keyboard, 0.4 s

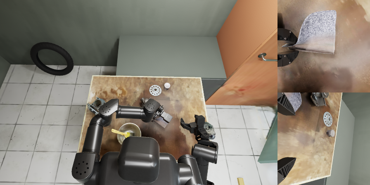R 351 1096 337, -19 58 79, 97 0 23, 94. L 122 1210 351, 1 100 -8, -60 -6 -80, 18. Camera 1242, 1 90 43, 100 -1 0

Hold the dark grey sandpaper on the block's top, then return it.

L> f9 x11
